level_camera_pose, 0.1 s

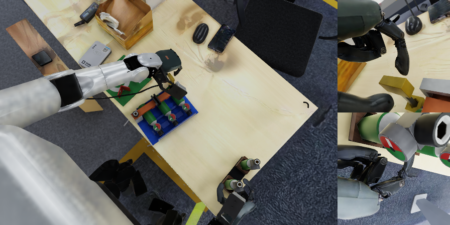R 221 820 5, -13 32 94, 97 -14 18, 52, tips 23 91 131, 2 163 142, -23 94 76, -48 99 82, -69 120 74. L 9 836 408, 0 100 0, -81 0 -59, 31, tips 20 -64 80, 9 -139 139, -18 -102 65, -33 -120 76, -54 -128 64. Camera 901, 0 95 30, 100 0 0
R555705251487532594597486518052t500500500i500500500m500500500r500500500l500500500 L502709352500600500419500441031t500500500i500500500m500500500r500500500l500500500

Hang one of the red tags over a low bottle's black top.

R555705251487532594597486518058t500501500i500499500 L502707352500600500419500441038
